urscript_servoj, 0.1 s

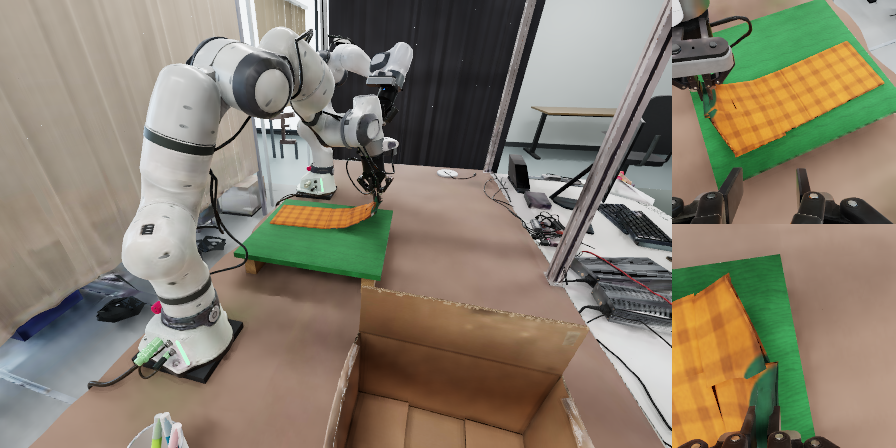R joints 34 22 29 -105 -21 132 -8, 357 45 218, 16 10 -98, 98 -16 14, 12. L joints -71 -46 41 -140 -5 110 78, 301 288 420, -23 -52 -82, -91 40 0, 42. Camera 456 -922 649, -22 84 -49, 97 25 0
servoj([0.5849, 0.3926, 0.4998, -1.8338, -0.3695, 2.3125, -0.1415]) # right
rq_move(221) # right
servoj([-1.2387, -0.8089, 0.7134, -2.4377, -0.0943, 1.9151, 1.3571]) # left
rq_move(134) # left

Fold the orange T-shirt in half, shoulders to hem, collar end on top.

servoj([0.6144, 0.1386, 0.5205, -2.0329, -0.3797, 2.3519, -0.0762]) # right
rq_move(255) # right
rq_move(135) # left
